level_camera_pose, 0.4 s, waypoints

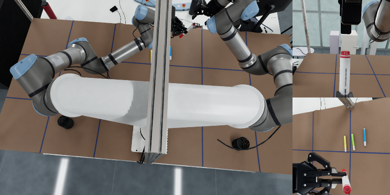R 301 919 784, -42 91 3, 91 42 -8, 87. L 243 1010 791, 90 44 -6, -7 0 -100, 15. Camera 1522, 0 94 33, 100 0 0
R575730446458591503591542492087 L561753448590544494493500400015

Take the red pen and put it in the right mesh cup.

R574729446459591503591541492087 L562751447590542492491500400000
